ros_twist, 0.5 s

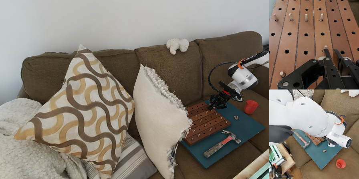R 522 -140 100, 0 80 -59, 100 2 3, 13. Camera 1 733 880, 70 -37 -60, -43 -90 5

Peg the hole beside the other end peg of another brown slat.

twist: {linear: {x: -0.051, y: -0.113, z: 0.037}, angular: {x: -0.52, y: -0.20, z: 0.38}}
gripper: {position: 0.013}
